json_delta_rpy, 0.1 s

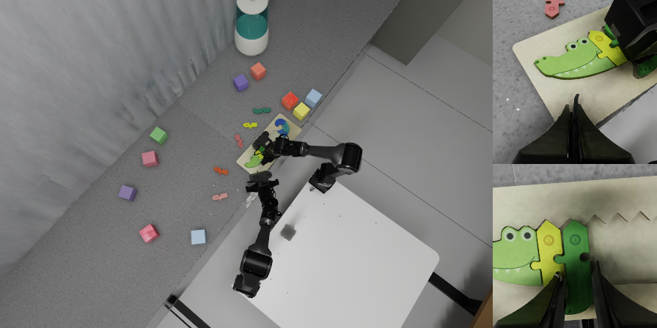R 263 -221 22, 28 -6 -96, -9 -100 3, 23. L 237 -109 17, 63 -45 -63, -61 -79 -5, 0. Camera 80 183 1365, 17 -22 -96, -79 -61 0

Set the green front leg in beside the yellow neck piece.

{"right": {"grip": 0.13}}
